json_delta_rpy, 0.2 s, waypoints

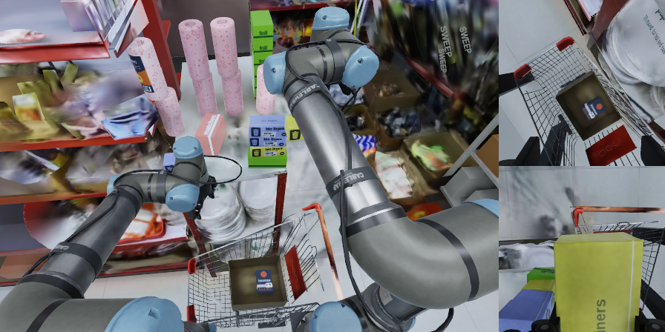R 510 -268 272, -1 0 -100, -100 1 1, 57. L 406 86 12, 1 1 -100, 87 -49 1, 88. Camera -93 -55 830, 64 -3 -77, -8 -100 -3

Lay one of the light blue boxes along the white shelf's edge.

{"right": {"position": {"x": 0.2, "y": -0.2, "z": 0.1}, "grip": 0.19}, "left": {"position": {"x": 11.3, "y": 42.4, "z": 61.9}, "rotation": {"roll": -0.4, "pitch": 0.1, "yaw": 6.5}}}
